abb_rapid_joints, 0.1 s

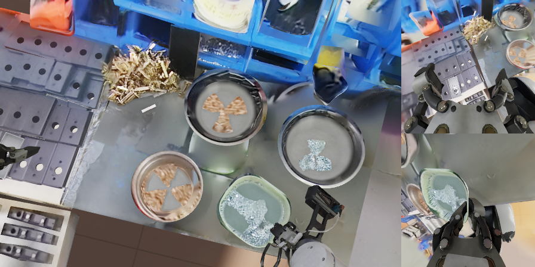R joints -99 -85 77 -127 -78 39 82, 311 -123 81, 38 24 -90, -32 -87 -37, 3. L joints 101 -68 -136 -112 34 -49 -66, 360 451 222, 75 -30 -59, -39 -92 -2, 121. Camera 191 26 1021, 30 7 -95, 24 -97 0
T_ROB_R: MoveAbsJ [-98.6,-85.0,76.6,-127.1,-78.0,38.9,81.8], vmax, fine, tool0;
T_ROB_R: g_MoveTo 3.3;
T_ROB_L: MoveAbsJ [101.1,-67.6,-135.5,-112.4,33.8,-48.9,-65.9], vmax, fine, tool0;
T_ROB_L: g_MoveTo 120.6;

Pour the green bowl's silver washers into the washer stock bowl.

T_ROB_R: MoveAbsJ [-96.2,-84.0,75.7,-130.9,-80.9,40.8,87.5], vmax, fine, tool0;
T_ROB_R: g_MoveTo 0.0;
